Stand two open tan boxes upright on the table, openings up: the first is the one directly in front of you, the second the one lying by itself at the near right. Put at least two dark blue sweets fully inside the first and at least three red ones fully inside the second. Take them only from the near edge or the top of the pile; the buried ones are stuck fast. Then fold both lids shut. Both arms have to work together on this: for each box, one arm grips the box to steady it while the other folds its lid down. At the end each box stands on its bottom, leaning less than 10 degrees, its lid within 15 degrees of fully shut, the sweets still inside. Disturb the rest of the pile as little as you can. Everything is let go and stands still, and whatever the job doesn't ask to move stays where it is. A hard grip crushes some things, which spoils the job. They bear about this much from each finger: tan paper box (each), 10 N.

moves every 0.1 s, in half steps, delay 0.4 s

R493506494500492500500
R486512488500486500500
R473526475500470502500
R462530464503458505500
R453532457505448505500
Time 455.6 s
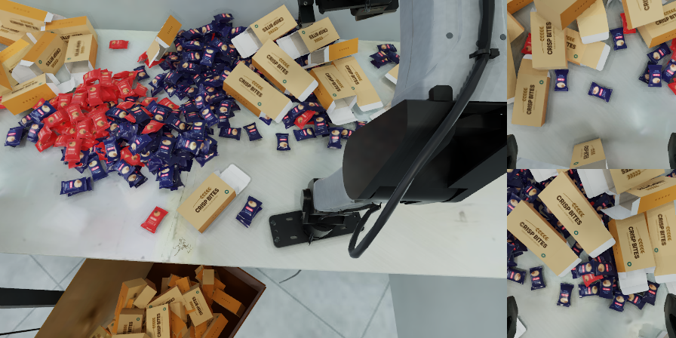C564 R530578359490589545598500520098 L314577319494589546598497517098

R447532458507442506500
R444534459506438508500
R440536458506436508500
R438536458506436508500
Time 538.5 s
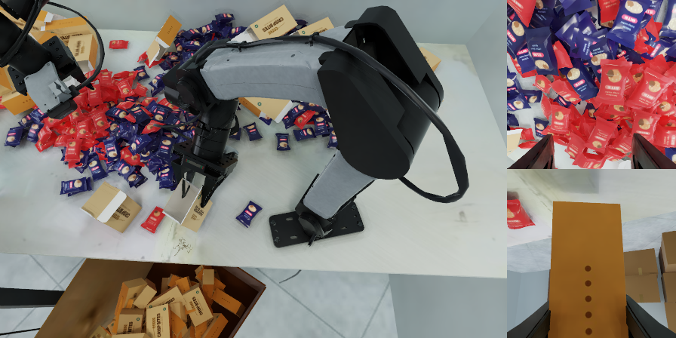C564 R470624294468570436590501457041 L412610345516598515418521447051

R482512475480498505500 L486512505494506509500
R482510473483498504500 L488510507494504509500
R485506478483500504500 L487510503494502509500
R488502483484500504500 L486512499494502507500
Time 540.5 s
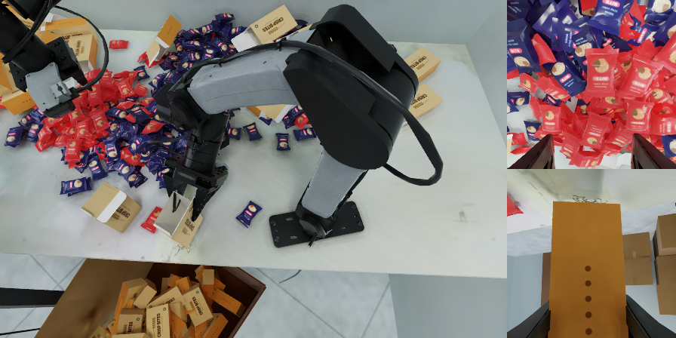C564 R466627288468562428592500460041 L409611346508599512414513451051

R500532500504502499500 L517544473486504507500
R500542500507502498500 L518556471483504508500
R500542502507502498500 L519558480486502507500
R497538505507500498500 L516558485491502504500
R498532508506500500500 L514554495
R499526506 L513548499
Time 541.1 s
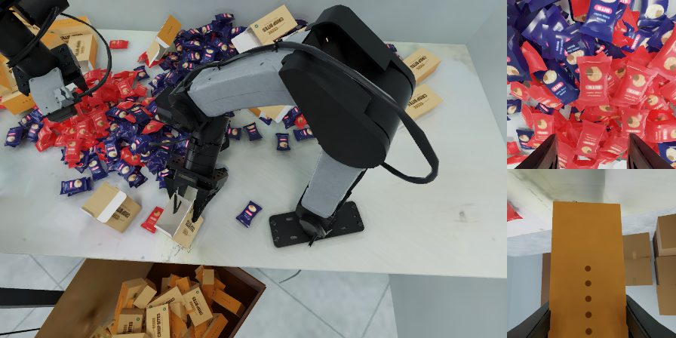C564 R466629288469562428592500460041 L409615345506600508413509451046

R501518504 L517516504503500495500
R501512504 L521502507508500492500
R503510503 L519496507508500492500
R503510503 L516500502506500493500
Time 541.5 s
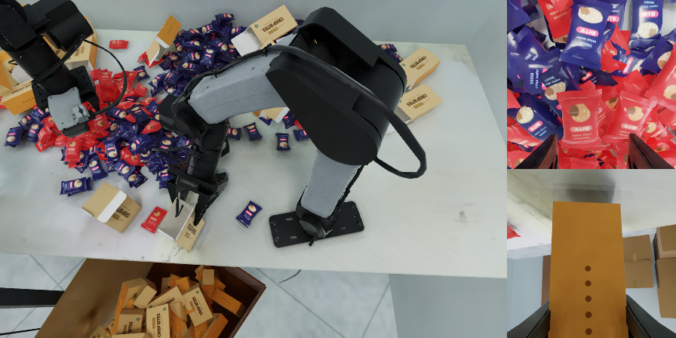C564 R466633288469563429592500460041 L409626342501600500412500452046

R503510503 L515496500506500493500
R504508501 L515492500506500493500
R502506500 L515490500506500493500
L515492500506500493500
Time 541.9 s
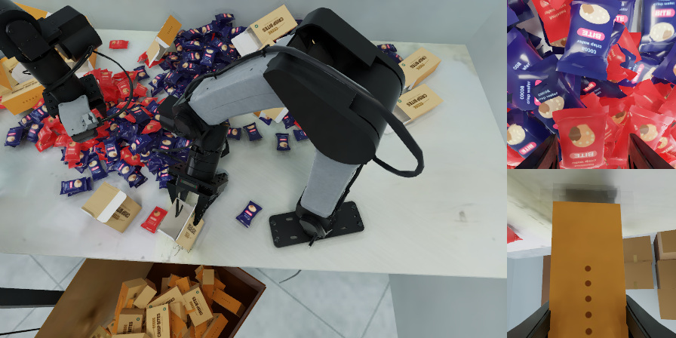C564 R465634288468563429592501460041 L410631343501600500412501452046

L515496500505500495500
L515496500503500495500
L515496500503500495500
L515496500503500495500
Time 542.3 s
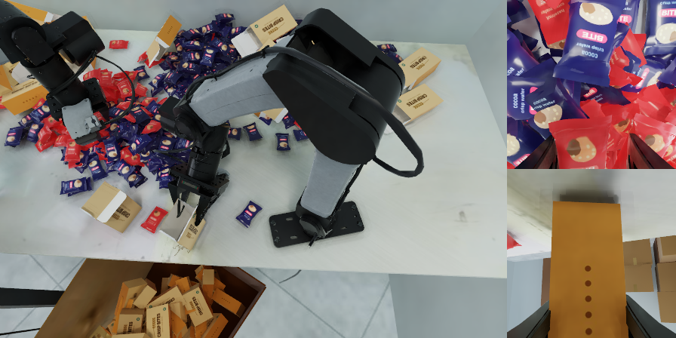C564 R466635288469564430592501460041 L410633343501600501412501452046

L515496500
L515496500
L515496500
L513496497
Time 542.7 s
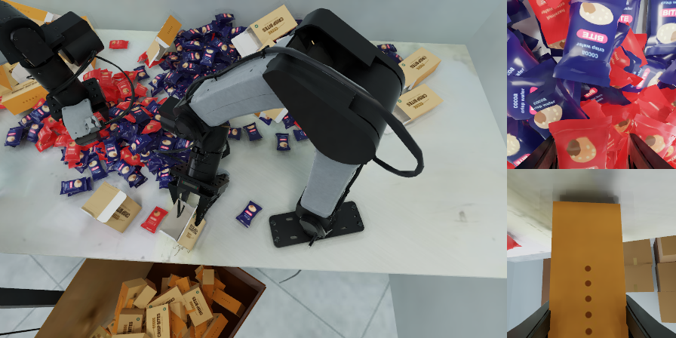C564 R466635288469564430592500460041 L410633343501600501412502452045

L511496497
L511496497
L511496497
L505496497
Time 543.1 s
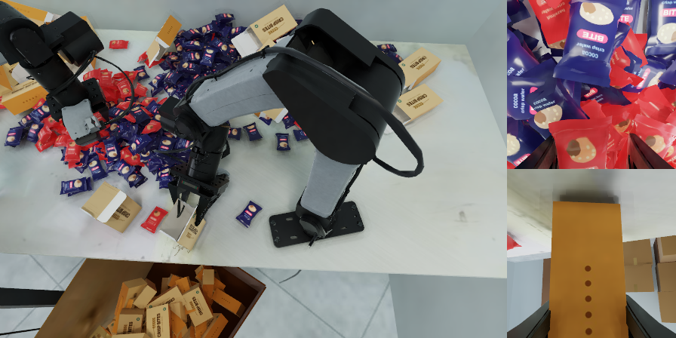C564 R466635288469564430592500460041 L410633343502600501412502452045

L492496498
L487496503
L487496501
L487496501
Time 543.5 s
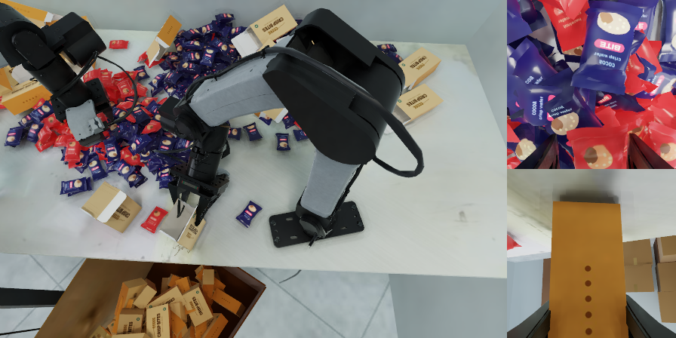C564 R466635288469564430592500460041 L413633342505600503412506453045

L489496501
L491496502
L493496502
L497496503
L497496503
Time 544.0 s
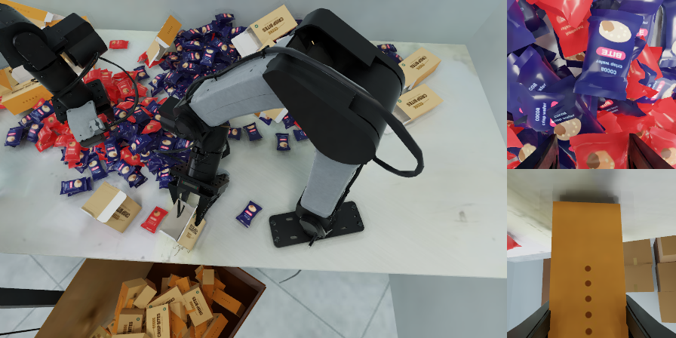C564 R466635288469564430592500460041 L413634342505600502412505453045

L497494503
L497492503
R500500500500500500505 L501492504
R500500500500500500505 L503494503
L503496503
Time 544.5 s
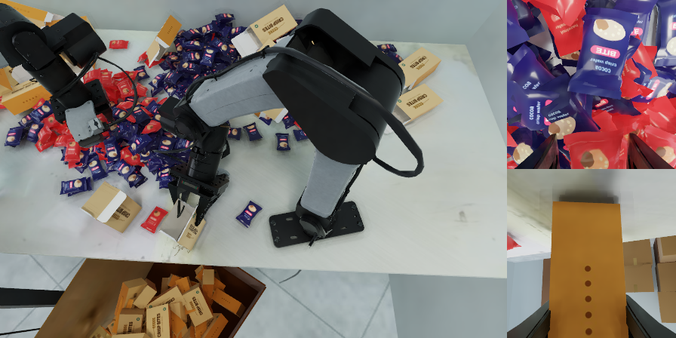C564 R466635288469564430592500460041 L413633342504600501412504453045

hold
L504500501
L503500503
R502498500498502500494 L503500503502500500478
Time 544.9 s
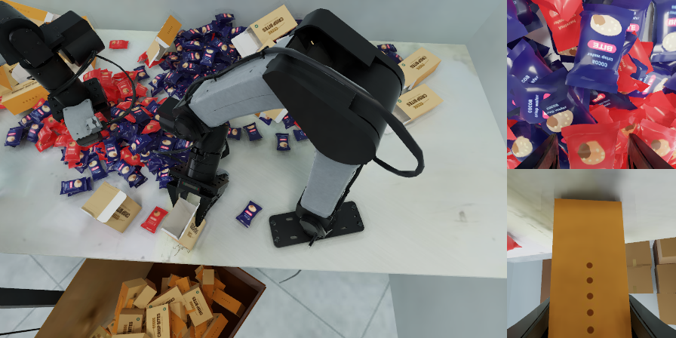C564 R466636288469565430592501460045 L412633342503600502412504452045

R502498500498502500494 L504500501502500500478
L504500501500500500488
L502502499500500500495
L502502499500500500495
L500504498500500500495
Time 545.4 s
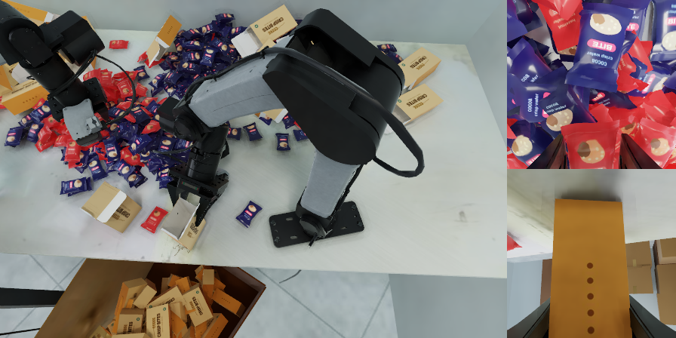C564 R466636288469565430592501460042 L412632342503600502412504452032

L500504498500500500505
L500504498
R502484499 L499484498
R500470500 L499464498
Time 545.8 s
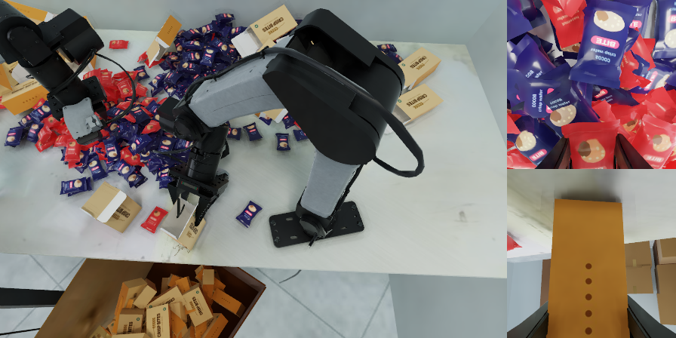C564 R466636288469565430592501460041 L412632343504600503412505452029

R498466501505500505500 L511442482495496495500
R492464506513502516500 L523430465492492490500
R487466509516502518500 L525446449486490490500
R487478509518502519500 L537464427479486484500
R487492511520500518500 L550466418477484478500
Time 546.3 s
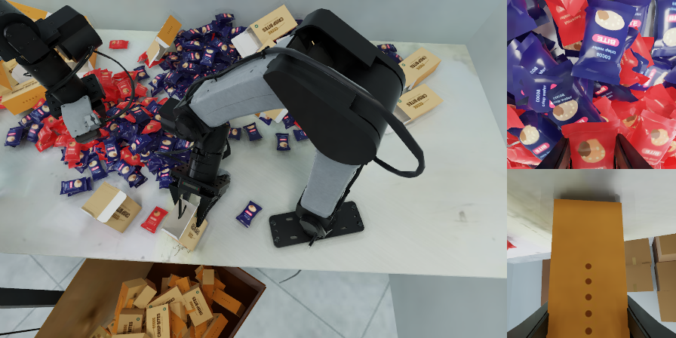C564 R467635288470564429592499460041 L413629343505600504413506452029

R489500512522500520500 L557464413478480472500
R486498513518500517500 L547464438485484476500
R484496513520500519500 L554462441486482472500
R480496514522500520500 L560462441485480469500
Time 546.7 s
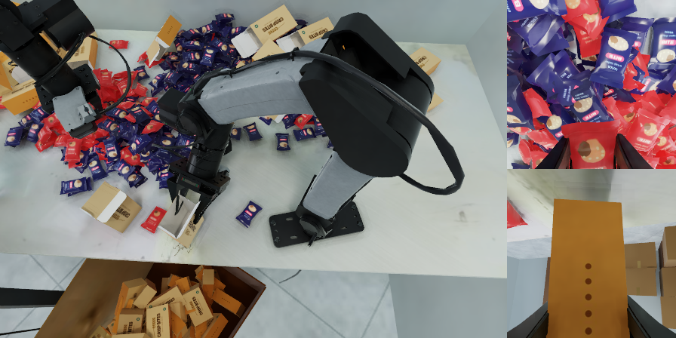C564 R466630288464565433591507459041 L417621338509600501416508447029

R483496512523500522500 L566464428483478469500
R483496512520500519500 L555466444486484472500
R480494514520500519500 L560462443487484470500
R480496514522500520500 L562460443486482467500
